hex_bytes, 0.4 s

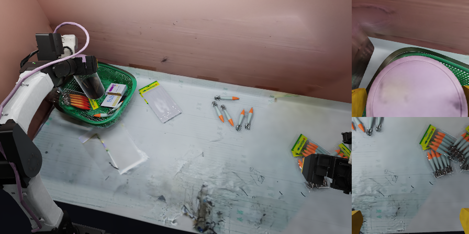R 362 495 140, 11 88 45, 98 -2 -21, 94. L -362 604 575, -2 66 75, 100 -1 4, 94. Camera 799, 0 87 50, 100 0 0

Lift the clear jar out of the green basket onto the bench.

8008008008008008000008078048048167EB7FB827
